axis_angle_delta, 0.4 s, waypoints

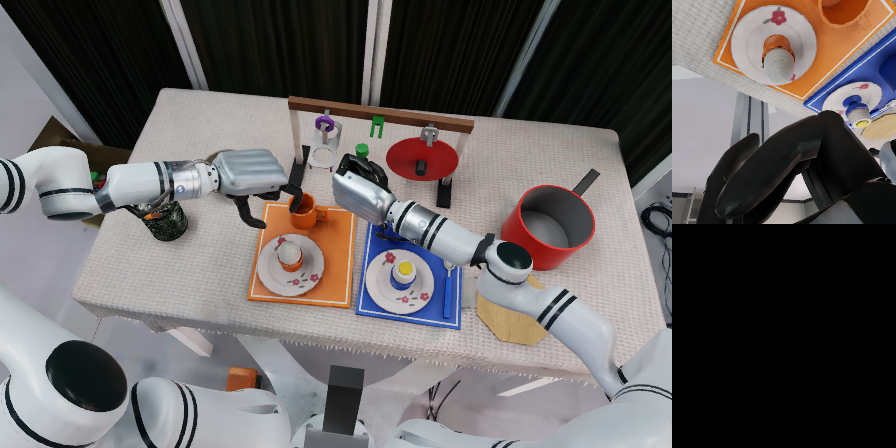R 470 19 200, 83 -3 -55, -1 100 -6, 21, tips -20 102 110, -40 120 135, -37 79 86, -44 88 62, -63 86 55. L 341 153 195, -34 -38 -86, 62 -78 9, 46, tips 6 90 120, 25 128 144, 24 83 82, 40 84 70, 57 81 61. Camera 5 1 834, 47 7 -88, 15 -99 0

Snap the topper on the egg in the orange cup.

right position: 4.0 -1.7 -1.5; rotation: 0.68 -0.41 -0.61 7.5; gripper: 0.0; thumb: 0.0 0.0 0.0; index: 0.0 0.0 0.0; ring: 0.0 0.0 0.0; little: 0.0 0.0 0.0
left position: 0.2 0.4 -2.9; rotation: -0.49 0.67 0.56 12.2; gripper: 5.3; thumb: 0.0 0.0 0.0; index: 0.0 0.0 0.0; middle: 0.0 0.0 0.0; ring: 0.0 0.0 0.0
